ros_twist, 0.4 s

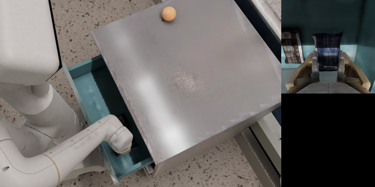R 252 -174 -182, 8 0 -100, 19 -98 1, 48. Camera 264 -400 1003, 9 34 -94, 97 -25 0

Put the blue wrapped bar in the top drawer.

twist: {linear: {x: 0.003, y: 0.001, z: -0.055}, angular: {x: 0.00, y: 0.00, z: 0.00}}
gripper: {position: 0.005}
